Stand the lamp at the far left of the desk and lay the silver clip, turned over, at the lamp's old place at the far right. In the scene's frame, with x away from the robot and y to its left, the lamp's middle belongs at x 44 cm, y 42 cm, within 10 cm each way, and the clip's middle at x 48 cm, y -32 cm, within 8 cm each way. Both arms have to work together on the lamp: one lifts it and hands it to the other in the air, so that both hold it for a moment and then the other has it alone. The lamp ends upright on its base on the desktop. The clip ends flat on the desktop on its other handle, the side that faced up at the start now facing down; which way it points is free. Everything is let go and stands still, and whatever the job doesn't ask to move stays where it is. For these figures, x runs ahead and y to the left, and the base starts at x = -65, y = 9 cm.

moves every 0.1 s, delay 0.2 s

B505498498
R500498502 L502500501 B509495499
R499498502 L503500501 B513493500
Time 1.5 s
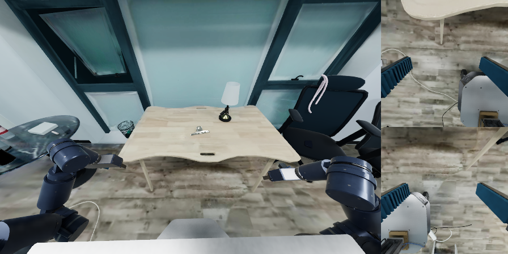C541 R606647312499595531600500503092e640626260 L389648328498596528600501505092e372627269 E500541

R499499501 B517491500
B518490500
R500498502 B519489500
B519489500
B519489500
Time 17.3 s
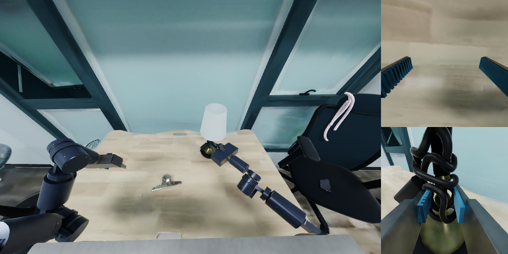C541 R532645375442516580581500559025e613635253 L391645328498596528600501505092e374624269 E500541

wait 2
R496498500500499500490 L505500503502502499500
R492497499500497500490 L511501507504503498500
R483496498500495500490 L524501515509507495477
R476494497500493500490 L534500522513510493477e496507485
R467493496500490500490 L543499525515512491492e499510481
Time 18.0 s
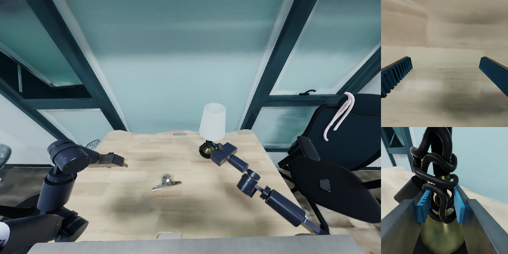C541 R529644374439516578579501561025e614634255 L395645331502594533600498501084e374625267 E500541

R458491496501488500490 L548498526517514490500
R456493495501487500490 L551496525518514489500
R456492496501487500490 L553495523519514489500
R463494496500490500490 L554492521519515489500
R471495497500492500490 L554490518519515489500
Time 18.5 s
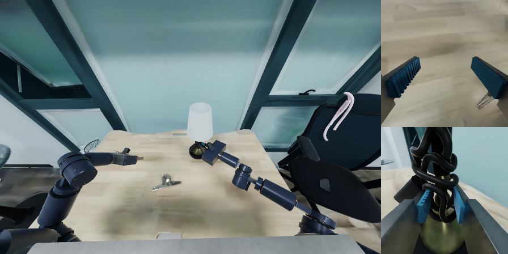C541 R506641371423516562563500578025e614628270 L422642347531574560594484470070e376631256 E500541

R481497498500494500490 L553488515519515488500
R489499499500497500490 L551487512518515489500
R494499500 L551486509518515489500
R498499500 L551485507519515488500
L549484503519514488500
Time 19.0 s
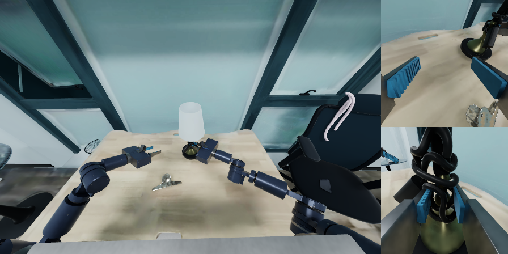C541 R497640369418516555556500583025e611624278 L451635356562541567577485438069e377634248 E500541

L546484501518514489500
L541485499517514490500
L534486498515512490500
L522490499510507493500
L509497503506503496500
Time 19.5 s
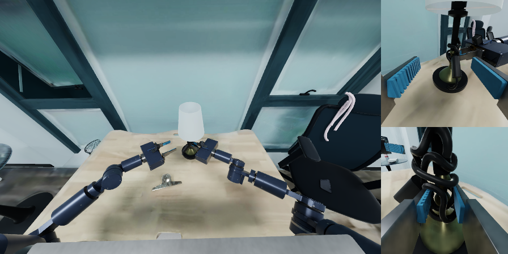C541 R497640370418516555556500583025e612624278 L476627355584505554554497416069e368627258 E500541

Re509512509 L504497501504503498500e494505515
Re509512509 L500496500504502501500e502529490
R500502500e506510506 L499506500e500519495
L501503499
R500497499
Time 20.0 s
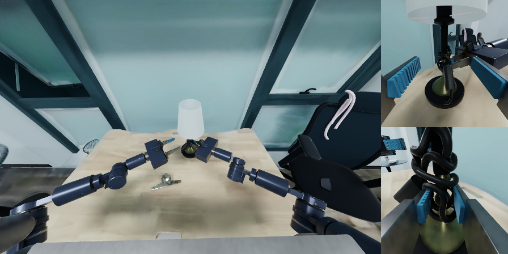C541 R493636369418516556556501583025e608620278 L475621355586500551551500414069e354613271 E500541

R499495499
R500497500
R500498500
hold
hold
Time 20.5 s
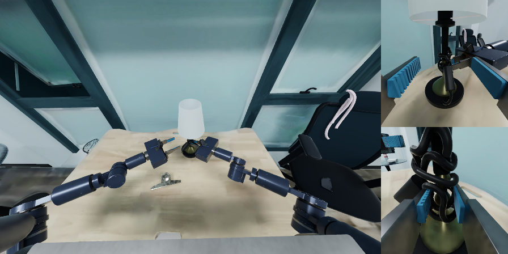C541 R493633369418516555556500583025e609620278 L475620355586500552552499414069e354612271 E500541

hold
hold
L506501503500500500486
L512503506499500500486
L524504513499500500495
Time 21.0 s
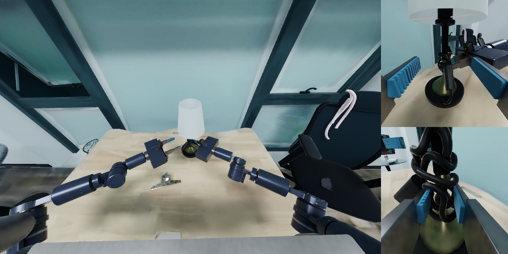C541 R493633369418516555556500583025e609620279 L475620355586500552552500414065e355612272 E500541

L534505519
L538502520
L538500520
L530499516
L523498513
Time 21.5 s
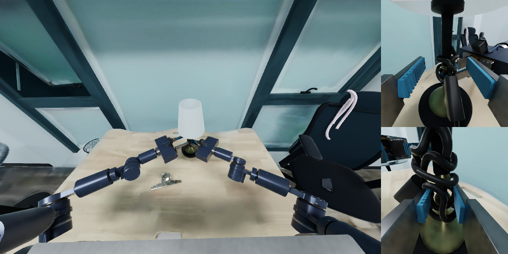C541 R493633369418516556556500583025e609620278 L489622364585501552552499415056e368615279 E500541

L514499508
L508498504
L503499502500500500460
L501500501500500500460
L500501500500500500462
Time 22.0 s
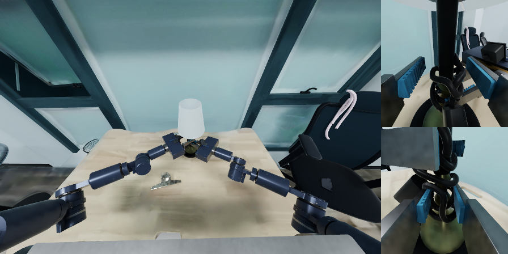C541 R493633369418516556556500583025e609620278 L498622369586501552552500414047e377613285 E500541

L500501500500500500475e502504497
L500500500500500500475e502504497
L501500499500500500475
L500500500
hold
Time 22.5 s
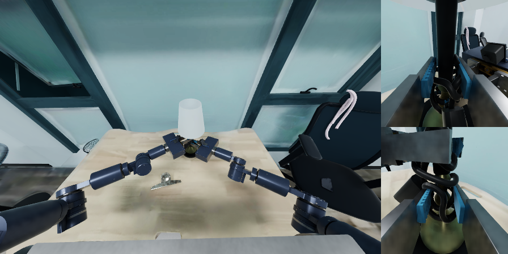C541 R493633369418516556556500583025e609620278 L498622369586501552552500414026e378614285 E500541

hold
hold
hold
hold
R500500500500500500521
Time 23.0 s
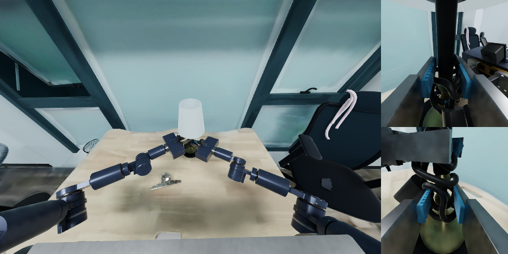C541 R493633369418516556556501583025e609620279 L498622369586501552552500414026e378614284 E500541

R500500500500500500521
R500500500500500500514
hold
hold
hold
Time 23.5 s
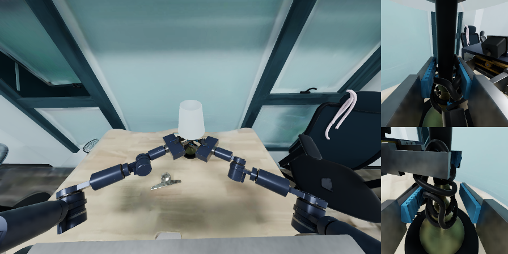C541 R493633369418515555556501583046e611620278 L498624369586502552552499414026e378615284 E500541

R505501497
R509501494
R518501488 L494501501500499500490
R526501482 L488501501500497500490
R535503478500500500540 L475502501500494500490
R539502474500500500540 L465502501500492500490
R535502476500500500528 L452504502499490500490
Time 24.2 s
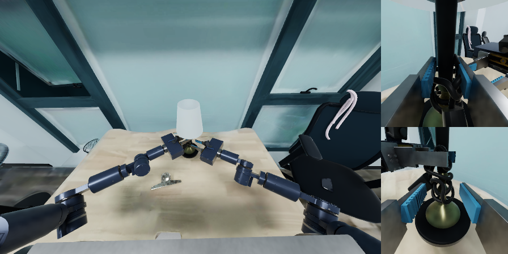C541 R503632361418514555555500583063e620621272 L492623369583502555555500417026e377619277 E500541

R530503480500500500507 L444506502499488500490e493523453
R521502486 L439503503500487500490
R513502492 L439504502500487501490
R506501497 L440505502500487500490
R502501499 L439503503500487500490
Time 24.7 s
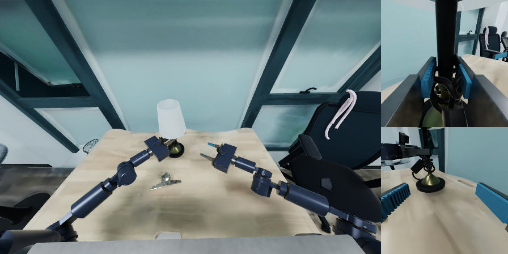C541 R517632352418514555556501583091e633620263 L466623371571501570570500429026e375630256 E500541

L439504502499487500490
L440503502500487500490
L440503502500487500490
L440503503500487500490
L439503503500487500490
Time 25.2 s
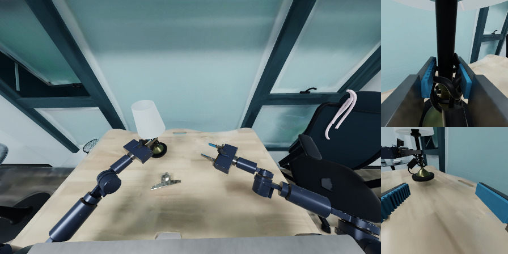C541 R517632352418514555556501583091e634620262 L430624372550501587587500450026e374634238 E500541

L439502502500487500490
L440502502500486500490
L440502503500486500490
L440502503499487500490
L439502503500487500490
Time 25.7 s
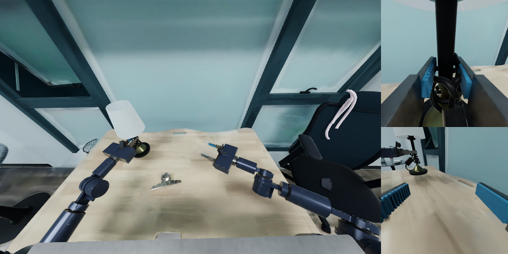C541 R517632352418514555556501583091e634620262 L398624373526501597597500474026e376634229 E500541

L439502502500487500490
L440502502500487500490
L447505503500489500490
L454509503500491500490
L466513502500494500490
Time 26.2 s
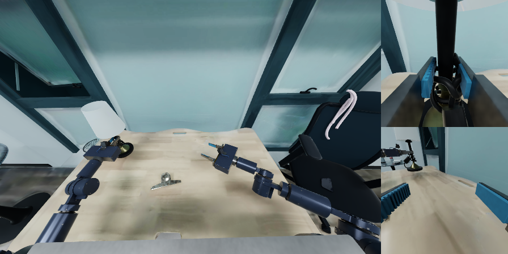C541 R517632352418514555556501583091e634620262 L366626374503501600600500497026e377634228 E500541

L476515501500497500490
L488516500
L494517500
L497513500
L500510500
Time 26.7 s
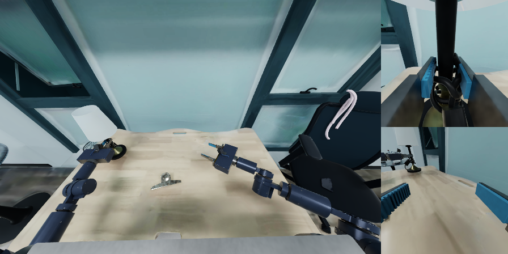C541 R517632352418514555556501583091e634620262 L354634374496501600600500504026e374633228 E500541

L500507500
L500504500
L500502500
hold
hold
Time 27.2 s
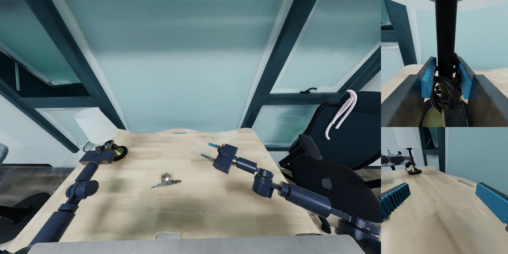C541 R517632352418514555556501583091e634620262 L354636374497501600600499503026e372633228 E500541

hold
hold
L500501500500500500526
L501501500500500500526
L500501500500500500518
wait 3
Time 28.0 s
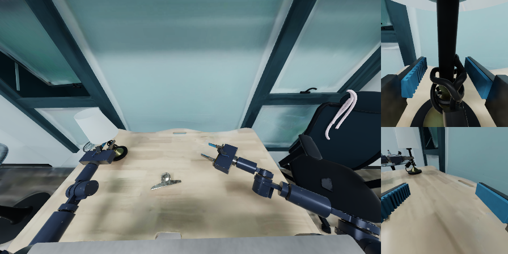C541 R517632352418514555556501583091e634620262 L354636374497500600600500503051e372633227 E500541

L501500494500500500540
L501500488500500500540
L502502476499500499523
L503502467
L515506467494499500500
L526509470489498500500
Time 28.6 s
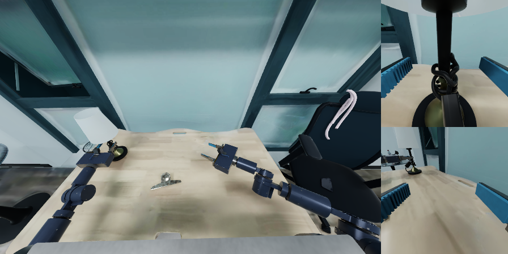C541 R517632352418514555556501583091e634620262 L355635367497500600600500503092e375633222 E500541

L539512477484497499500
L550513483480496498500
L554512484478495498500
L554511484478496497500
L553510483480496497500e568479519
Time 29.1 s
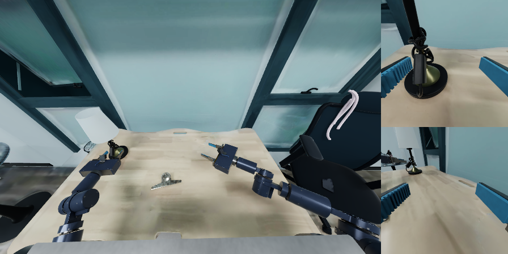C541 R517632352418514555556501583091e634620262 L374641354492528596600500508092e408635218 E500541

L553508481480496498500e546482510
L553508477479497498500
L553506476480497497500
L553505475480497498500e500503516
L553503474480497498500e498503524
